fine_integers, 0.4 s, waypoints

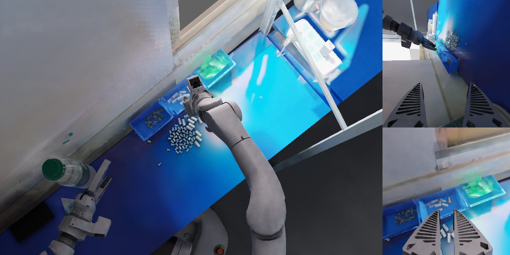R 643 96 100, 32 33 -89, 70 -72 -1, 36. L 281 255 150, 93 0 -37, -37 2 -93, 119. Camera 271 -54 1393, 20 8 -98, 38 -93 0
64341,9629,9991,-26743,-10814,-6385,3550,28074,25457,14952,-14601,14935,-9962,11918

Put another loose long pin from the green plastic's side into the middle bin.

61475,3846,7447,-29868,-4936,-5427,3672,28074,25457,14952,-14601,14935,-9962,11918
